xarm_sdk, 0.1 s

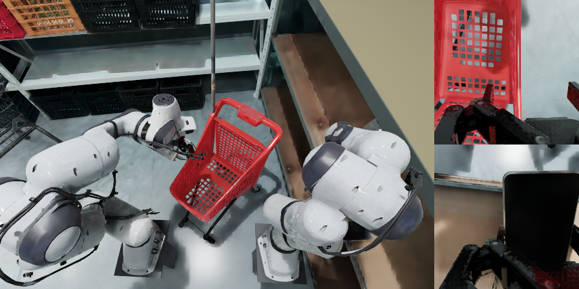R 291 -555 669, -1 8 -100, 96 27 2, 75. L 322 147 736, 0 0 -100, 48 88 0, 87. Camera -185 -49 1621, 53 3 -85, 4 -100 -1
right.set_servo_cartesian([290.9, -554.6, 669.2, 179.1, -4.8, 105.7])
right.set_gripper_position(726)
left.set_servo_cartesian([321.7, 147.4, 735.8, 179.9, 0.1, 151.2])
left.set_gripper_position(846)

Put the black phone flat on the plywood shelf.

right.set_servo_cartesian([284.0, -556.8, 675.7, 179.4, -4.4, 104.8])
right.set_gripper_position(340)
left.set_servo_cartesian([321.6, 147.4, 735.8, 179.9, 0.1, 151.3])
left.set_gripper_position(849)
